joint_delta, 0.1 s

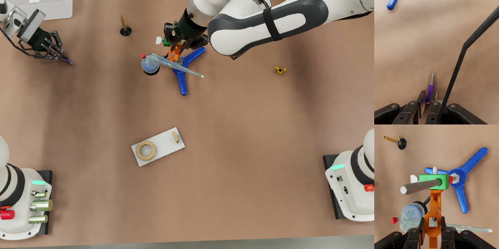R joints 7 18 46 -120 -3 152 62, 378 9 225, 7 37 -93, -15 -92 -37, 26. L joints 22 41 -19 -110 -28 120 147, 500 450 15, -32 -60 -73, -88 48 -1, 14. Camera -185 -6 1067, 34 0 -94, -5 -100 -2

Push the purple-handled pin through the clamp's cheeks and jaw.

R500500500500500500500474 L500498500498502498501487
